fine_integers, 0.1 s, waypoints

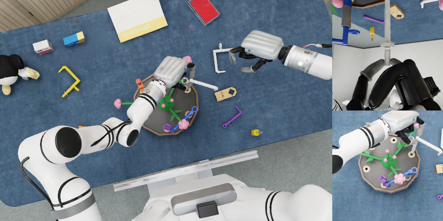R 384 -235 242, -41 61 -68, 80 60 6, 22, tips -20 102 114, -37 122 138, -30 83 79, -44 83 63, -60 81 54. L 381 -85 199, -44 -75 -49, 87 -50 0, 10, tips 15 101 115, 42 112 136, 32 81 77, 43 81 61, 56 86 48. Camera 225 42 1008, 10 -2 -99, -24 -97 0
38374,-23512,24217,-10403,-21363,-5283,2195,-2029,10204,11421,-3719,12231,13774,-3050,8270,7914,-4422,8342,6320,-6018,8102,5402,38061,-8541,19913,20342,11692,-11868,989,1476,10070,11451,4151,11235,13645,3164,8051,7668,4277,8074,6132,5600,8597,4835

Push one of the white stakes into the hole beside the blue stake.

38373,-23530,24219,-10383,-21390,-5315,2896,-2009,10238,11361,-3713,12145,13749,-3050,8270,7914,-4422,8342,6320,-6017,8102,5402,37880,-8585,19524,20398,11776,-11896,0,1489,10056,11484,4151,11229,13642,3164,8051,7668,4277,8074,6132,5600,8597,4835
